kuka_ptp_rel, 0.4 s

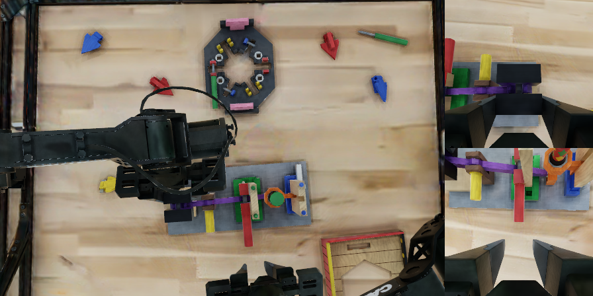R joints 30 135 127 -84 20 -65, -170 -39 121, 31 14 -94, 11 -99 -11, 33. L joints 7 111 80 -61 30 -87, -48 104 98, -51 -4 -86, -7 100 0, 50. Camera 3 -4 870, 5 3 -100, 0 -100 -3

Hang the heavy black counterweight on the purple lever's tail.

R: GRIP(33.4)
L: PTP_REL {A1 0.00, A2 -0.02, A3 -1.40, A4 1.34, A5 0.00, A6 0.00}
L: GRIP(7.0)
